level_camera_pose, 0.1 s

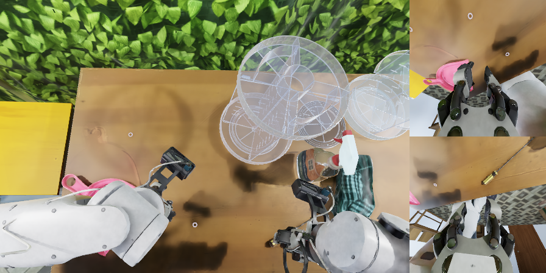R 225 579 -75, -12 99 -7, 94 9 -34, 42. L -60 607 19, 10 98 15, 79 1 -61, 22. Camera 720, 7 96 29, 100 -7 0
R556645231488599493594509466042 L485652255510598515579501439022

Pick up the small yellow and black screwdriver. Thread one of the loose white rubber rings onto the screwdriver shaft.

R559656229489599489580502440042 L494658248503600508575503434021
